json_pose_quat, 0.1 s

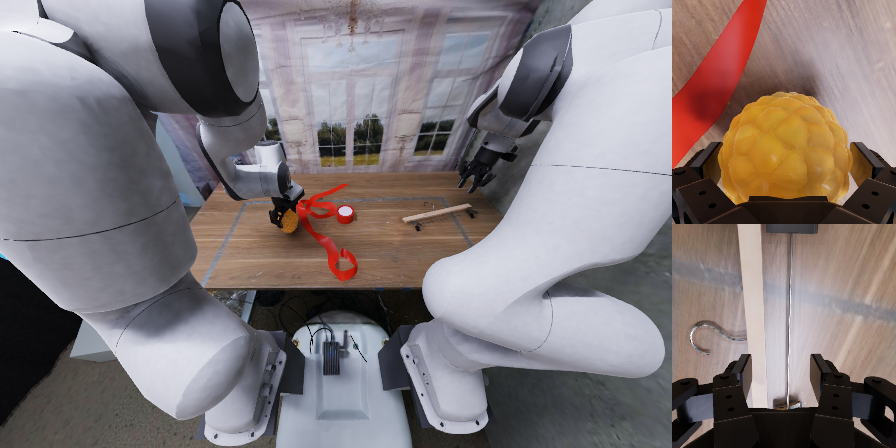R 535 -539 162, -15 22 -96, -97 -22 10, 42. L 482 211 62, -1 1 -100, -87 50 1, 85. Camera -86 14 636, 68 -1 -73, -4 -100 -2
{"right": {"position": [0.535, -0.539, 0.162], "rotation": [0.040, -0.772, 0.622, 0.126], "gripper": 0.042}, "left": {"position": [0.482, 0.211, 0.062], "rotation": [0.001, -0.500, 0.866, 0.008], "gripper": 0.085}}

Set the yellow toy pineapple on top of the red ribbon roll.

{"left": {"position": [0.483, 0.211, 0.055], "rotation": [-0.001, -0.497, 0.867, 0.003]}}
